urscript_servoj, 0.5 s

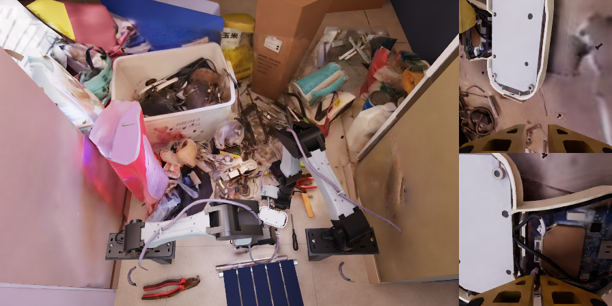R joints 25 165 62 4 -9 -49, 206 -183 61, -21 8 -97, 93 -28 -22, 3. L joints -85 163 68 28 -25 27, 110 -77 102, 46 -31 -83, -83 19 -53, 13. Camera -145 20 1258, 46 1 -89, -2 -100 -2
servoj([0.4377, 2.8755, 1.0757, 0.0716, -0.1592, -0.8595]) # right
rq_move(248) # right
servoj([-1.4760, 2.8450, 1.1798, 0.4806, -0.4326, 0.4627]) # left
rq_move(221) # left

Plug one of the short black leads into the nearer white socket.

servoj([0.4502, 2.8729, 1.0873, 0.0672, -0.1562, -1.1297]) # right
rq_move(255) # right
